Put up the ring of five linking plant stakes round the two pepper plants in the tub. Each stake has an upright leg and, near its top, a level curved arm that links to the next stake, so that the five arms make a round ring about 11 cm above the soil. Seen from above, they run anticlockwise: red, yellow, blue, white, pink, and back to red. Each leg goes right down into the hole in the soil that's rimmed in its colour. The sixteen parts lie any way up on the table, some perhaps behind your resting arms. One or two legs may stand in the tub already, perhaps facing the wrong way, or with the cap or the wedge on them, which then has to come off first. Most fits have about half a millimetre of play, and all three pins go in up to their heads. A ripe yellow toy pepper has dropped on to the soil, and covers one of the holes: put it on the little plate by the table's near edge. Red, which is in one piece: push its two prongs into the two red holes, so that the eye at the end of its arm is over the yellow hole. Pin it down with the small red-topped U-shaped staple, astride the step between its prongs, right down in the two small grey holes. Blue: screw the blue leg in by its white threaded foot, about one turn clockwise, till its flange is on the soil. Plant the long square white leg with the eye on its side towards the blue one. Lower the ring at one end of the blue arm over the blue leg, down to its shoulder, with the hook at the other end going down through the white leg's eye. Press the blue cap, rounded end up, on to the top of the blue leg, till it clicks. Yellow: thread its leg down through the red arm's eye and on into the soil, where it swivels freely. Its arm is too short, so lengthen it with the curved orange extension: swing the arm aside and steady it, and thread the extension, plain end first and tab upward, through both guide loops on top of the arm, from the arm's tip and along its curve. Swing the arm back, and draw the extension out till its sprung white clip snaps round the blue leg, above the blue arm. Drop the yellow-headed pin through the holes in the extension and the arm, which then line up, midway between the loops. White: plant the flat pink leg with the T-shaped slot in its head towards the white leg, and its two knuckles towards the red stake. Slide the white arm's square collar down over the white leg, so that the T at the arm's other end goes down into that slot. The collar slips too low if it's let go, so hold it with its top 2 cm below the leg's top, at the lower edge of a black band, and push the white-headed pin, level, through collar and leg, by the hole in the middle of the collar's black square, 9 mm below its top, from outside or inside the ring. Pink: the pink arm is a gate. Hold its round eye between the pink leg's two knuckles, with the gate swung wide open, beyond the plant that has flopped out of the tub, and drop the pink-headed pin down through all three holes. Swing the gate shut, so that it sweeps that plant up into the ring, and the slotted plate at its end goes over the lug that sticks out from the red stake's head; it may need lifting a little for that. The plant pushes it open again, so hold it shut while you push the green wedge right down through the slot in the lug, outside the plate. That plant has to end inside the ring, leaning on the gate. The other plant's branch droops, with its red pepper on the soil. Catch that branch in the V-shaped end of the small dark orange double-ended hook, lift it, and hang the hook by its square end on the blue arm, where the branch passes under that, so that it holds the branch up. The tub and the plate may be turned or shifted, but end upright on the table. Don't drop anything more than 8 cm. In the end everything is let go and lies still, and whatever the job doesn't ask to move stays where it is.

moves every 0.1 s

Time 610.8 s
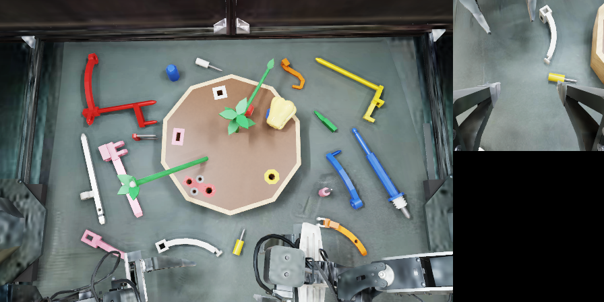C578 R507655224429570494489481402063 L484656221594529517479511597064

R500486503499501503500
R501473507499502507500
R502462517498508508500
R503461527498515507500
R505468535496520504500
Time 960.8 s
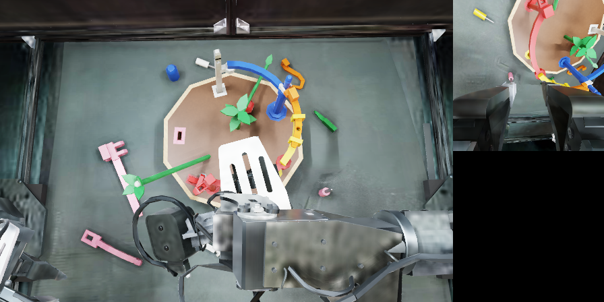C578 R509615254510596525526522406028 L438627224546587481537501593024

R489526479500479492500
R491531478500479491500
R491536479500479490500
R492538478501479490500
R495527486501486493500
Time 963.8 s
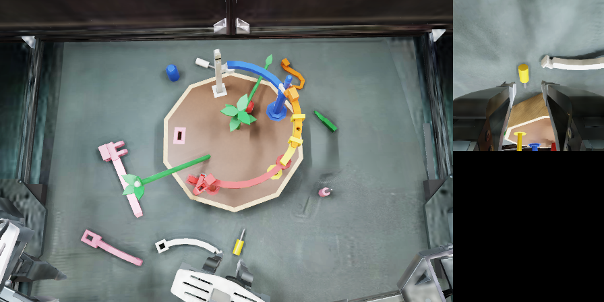C578 R498666230513592538592502462028 L438627224546587481537501593024

R503502502
R503502502
R503502502
R503502502
R503502502
R503502502
R503502502
R503502502
R503502502
R503502502
R503502502
R504503502
R503502502
R503502502
R503502502
R503502502
R503502502
R503502502
R503502502
R503502502
R503502502
R503502502
R504505503
R505508504
R505509505
R505509506
R505509506
R505509508
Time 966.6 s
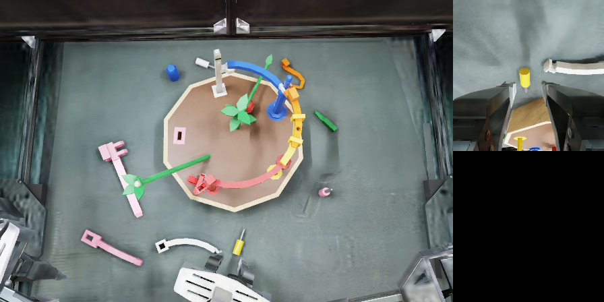C578 R498669231513592538593502463028 L438627224546587481537501593024

R505510508
R505510508
R505510508
R505509507
R505508507
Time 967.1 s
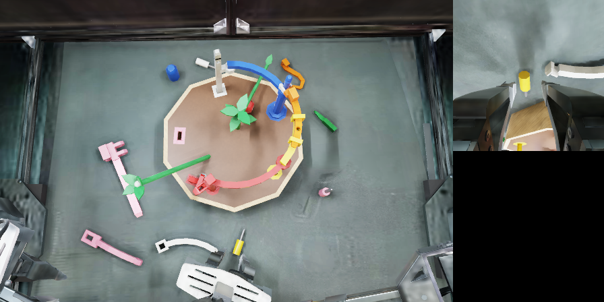C578 R499672232513592538593502462028 L438627224546587481537501593024

R505508507
R504508507
R505508507
R505508507
R505508507
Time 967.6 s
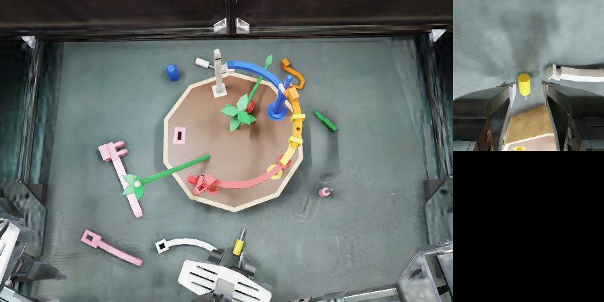C578 R499674233513592538593502462028 L438627224546587481537501593024

R505509507
R505507506
R504505506
R504503505
R504503505
R504503504
R504502504
R504502505
R504502504
R504502504
R504502505
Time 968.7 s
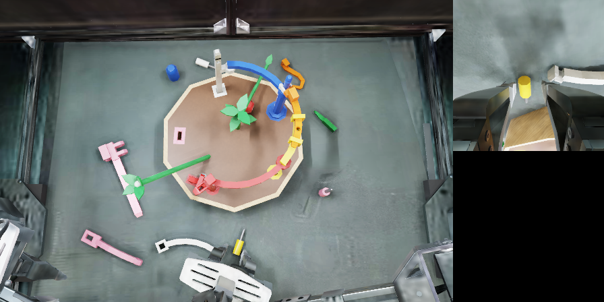C578 R500675234513592538593502462028 L438627224546587481537501593024

R503502504
R501501502
R502501502
hold
hold
R502501502
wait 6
R500500500500500500471
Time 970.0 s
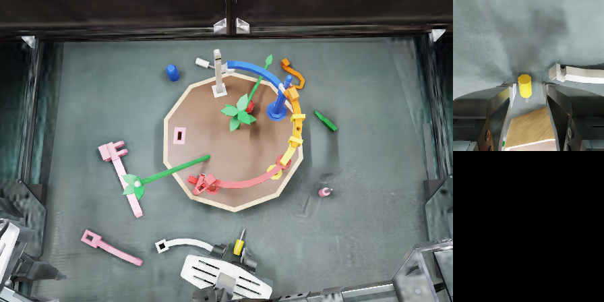C578 R500676235514591538592501462021 L438627224546587481537501593024

R499499500500500500471
R500500500500500500485
R500500499500500500487
R500500499500500500487
R500500500500500500487
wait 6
R499491498
R498483497
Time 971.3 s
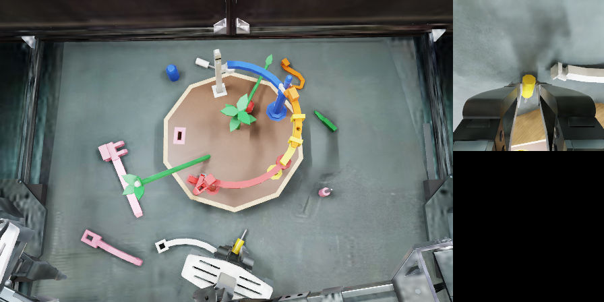C578 R501675235516591538592500461013 L438627224546587481537501593024

R496476495
R493469494
R495460496499499503490
R498453500499499504490
R502452504495501509490
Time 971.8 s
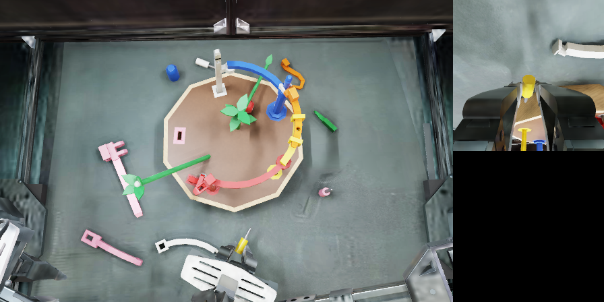C578 R502665236517591539592500460013 L438627224546587481537501593024

R506455509491504513490
R510462515488507515490
R511468517487508516490
R512472515487508517490
R513474514486509518490
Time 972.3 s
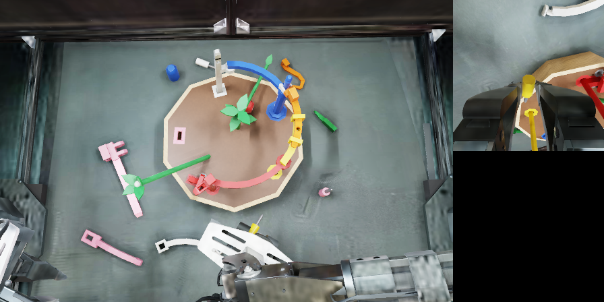C578 R507652242501598522586510450013 L438627224546587481537501593024

R513475513486509518490
R513477514486509517490
R513478515486509517490
R514480515486508517490
R514480516487509517490
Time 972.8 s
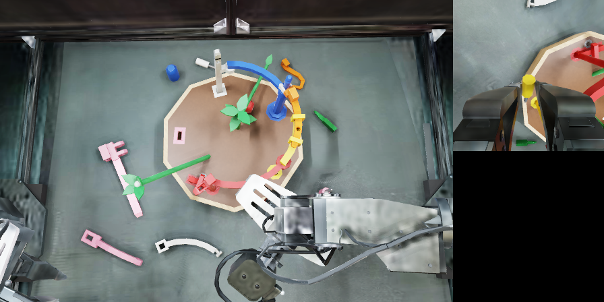C578 R514644250479598503575518436013 L438627224546587481537501593024

R515480517487509517490
R516481517486509517490
R516481518486509517490
R516481519486510516490
R515482518486510516490
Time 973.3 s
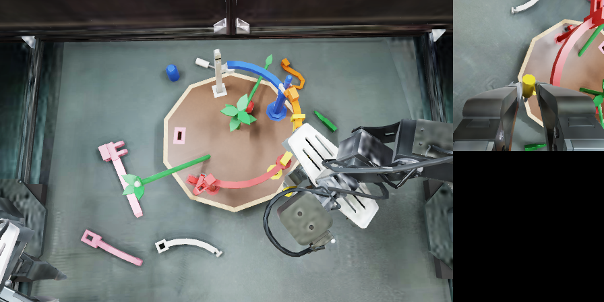C578 R521636259457590489562520424013 L438627224546587481537501593024

R514482518486510516490
R513483517485510517490
R512484517485510517490
R511485517485510516490
R510486516485510516490
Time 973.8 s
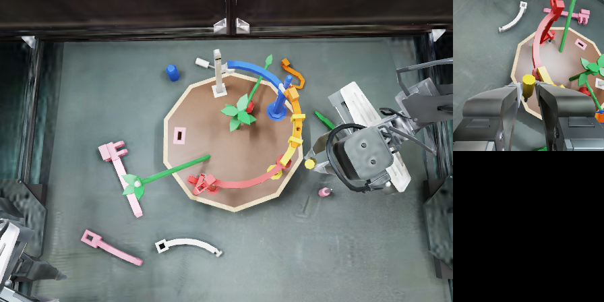C578 R528629268436574480546517413013 L438627224546587481537501593024

R509486516485510516490
R508486515484510516490
R507486515484510516490
R505486516484509516490
R505487516485509516490
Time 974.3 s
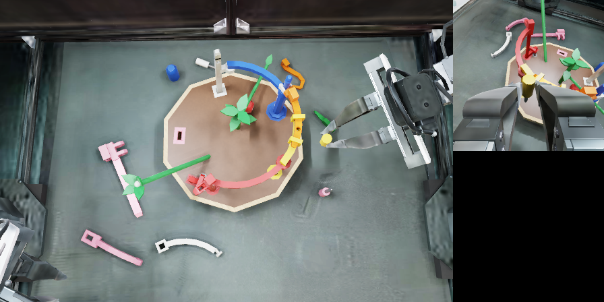C578 R533623276418553478531508405013 L438627224546587481537501593024

R500490514489507511490
R497494510492504506490
R494496507495502504490
R493497507496501503490
R493496510497501503490
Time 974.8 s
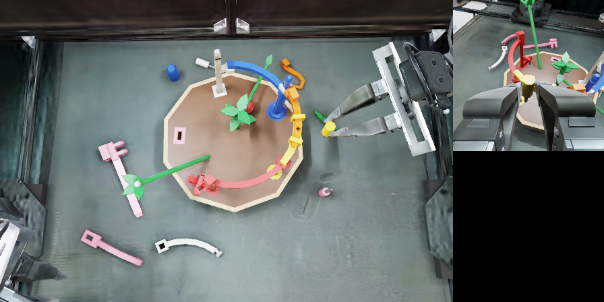C578 R533621279414545478526502403013 L438627224546587481537501593024

R493494511497501503490
R494494510498501503490
R495495507
R495496505
R495496504
R495496504
R495497504
R495496505
R495497504
R495496504
R495497504
R495496504
R495496504
R495496504
R495496504
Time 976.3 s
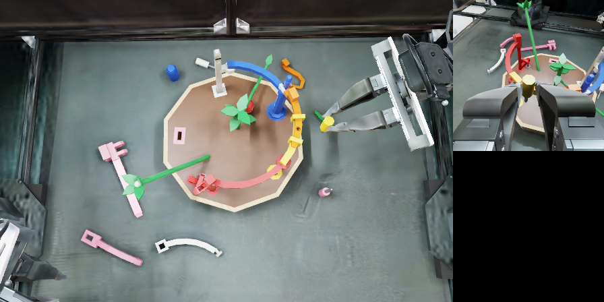C578 R532620281413543478525501403013 L438627224546587481537501593024

R495497504
R497498503
R498499501
R498498501
R498498501
R498498501
R498499501
R498499501
R498499501
R498498501
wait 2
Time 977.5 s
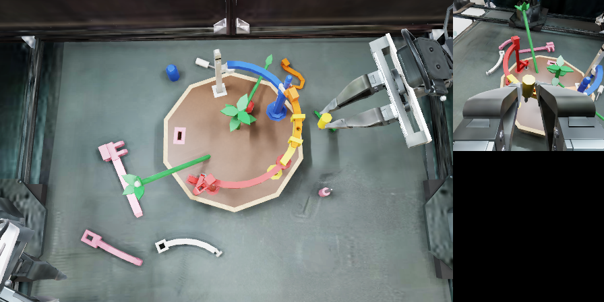C578 R531620282412542478525500403013 L438627224546587481537501593024

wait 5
R496501499501500501490
R491501500503500501490
R488502499503500501490
R488501499503499501490
R492501500
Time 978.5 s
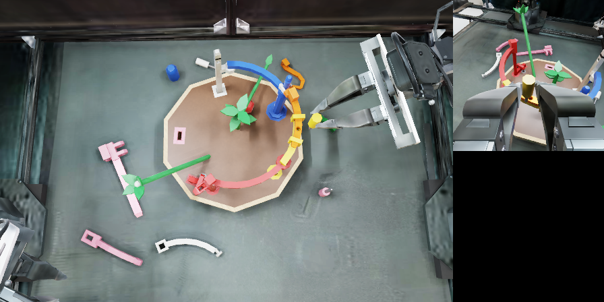C578 R528620282412541479525504403013 L438627224546587481537501593024

R493501501502500501490
R492501501
R491500500502501501490
R494503499
R497506500
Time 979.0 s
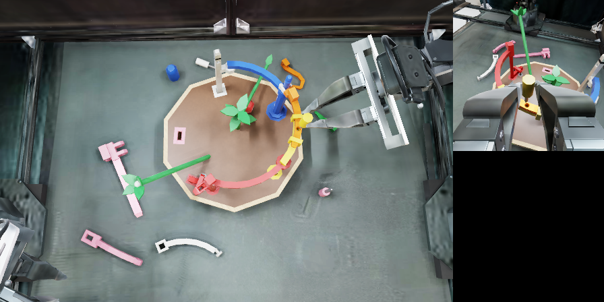C578 R525620282411540480525507403013 L438627224546587481537501593024

R499506500
R501504499
R501504498
R501504498
R501503498
R502504498
R502504498
R502504498
R501504497
R501503497
R501503498
R502504498
R501503498
R501503498
R501503498
R501503498
R501503498
R501503498
R502503498
R501502499
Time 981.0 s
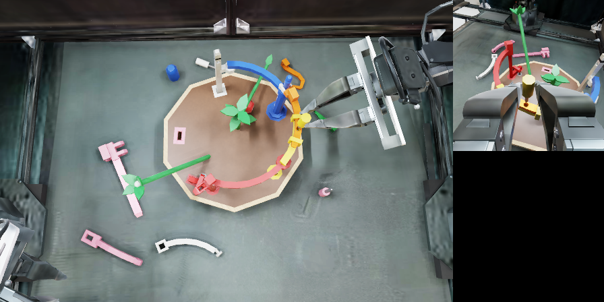C578 R524621282411540480524507403013 L438627224546587481537501593024

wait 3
R500501501
R499502502
R499502501
hold
hold
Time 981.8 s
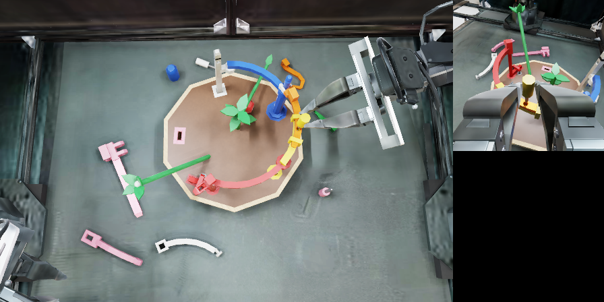C578 R524622282411541480524507403013 L438627224546587481537501593024

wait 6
R500502500
hold
R500502500
R501503500
R501503499
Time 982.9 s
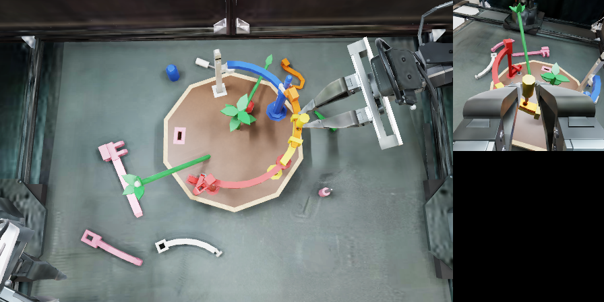C578 R524622282411541480524507403013 L438627224546587481537501593024

R501503500
R500503500
R500503500
R501504500
R501504500
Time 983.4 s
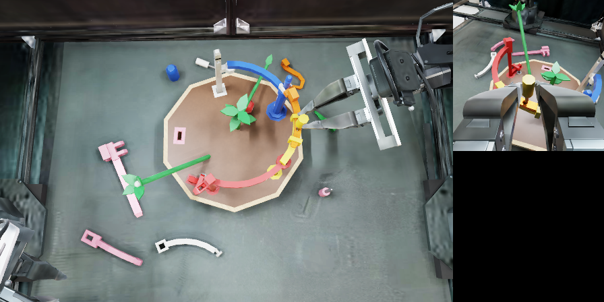C578 R524623282411540480524507403013 L438627224546587481537501593024

R501504499
R501505499
R501504500
R501504500
R501504500
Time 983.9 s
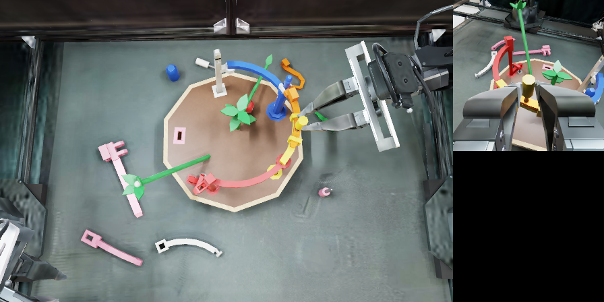C578 R524624282411540480525507403013 L438627224546587481537501593024

R501504501
R501504500
R501505501
R501506501
R501507500
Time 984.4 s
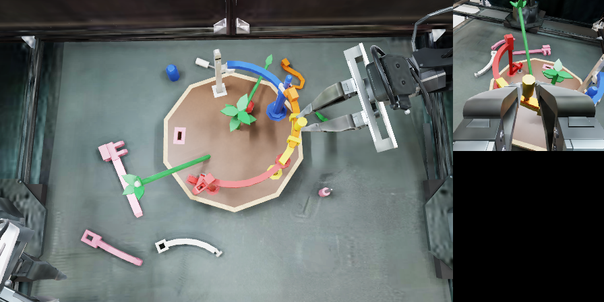C578 R524626282411540480525507403013 L438627224546587481537501593024

R502509500
R501508500
R501508501
R501507501
R501507501
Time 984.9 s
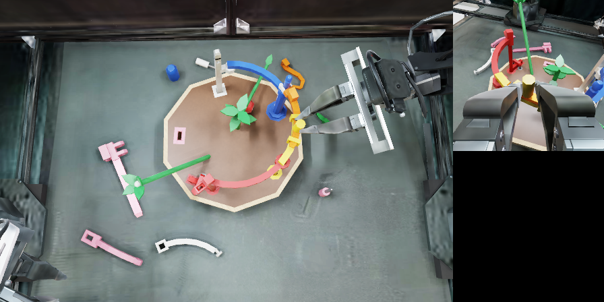C578 R524628282411540480525507403013 L438627224546587481537501593024

R501507501
R501506501
R500500500
R500500500500500500490
R501499501
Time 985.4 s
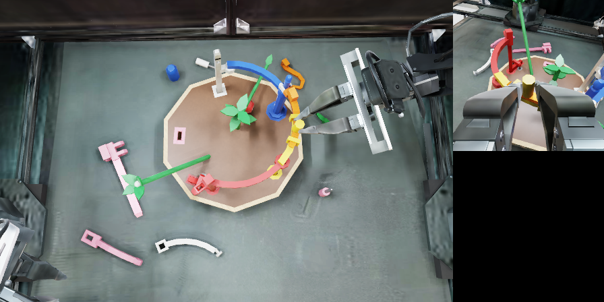C578 R524629282410540480525507403013 L438627224546587481537501593024

hold
R501500501500500500514
R501500501500500500512
R501500500501500500509
hold
hold
